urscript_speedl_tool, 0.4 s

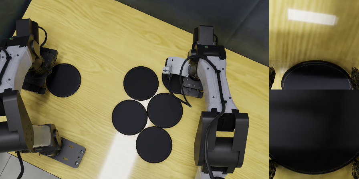R 185 1046 255, 0 100 0, 22 0 98, 94. L -281 1032 261, 1 100 -4, 26 3 97, 94. Camera 1059, 0 98 21, 100 0 0

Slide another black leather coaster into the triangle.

speedl(in_tool([0.000, 0.000, 0.000, 0.00, 0.00, 0.00]), a=5) # right
rq_move(0) # right
speedl(in_tool([0.000, 0.000, 0.001, 0.00, 0.01, 0.01]), a=5) # left
rq_move(0) # left
